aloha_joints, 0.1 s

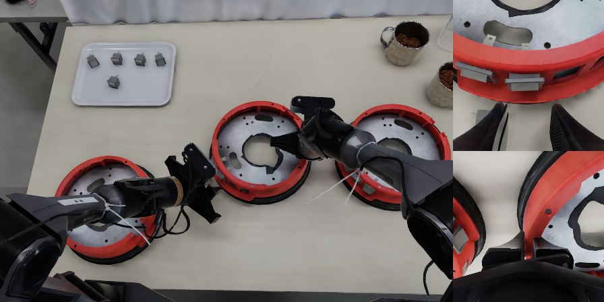R joints 35 110 -64 -16 36 51, 338 -104 63, 27 -2 -96, 5 100 0, 8. L joints -30 95 -26 58 -14 -40, 252 101 53, 38 -45 -81, -76 -65 0, 33. Camera 0 1 853, 38 8 -92, 6 -100 -7
[-0.523, 1.655, -0.457, 1.013, -0.249, -0.704, 0.33, 0.607, 1.916, -1.115, -0.287, 0.636, 0.885, 0.08]

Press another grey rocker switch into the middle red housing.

[-0.514, 1.651, -0.461, 1.004, -0.246, -0.691, 0.26, 0.618, 1.931, -1.102, -0.287, 0.639, 0.887, 0.00]
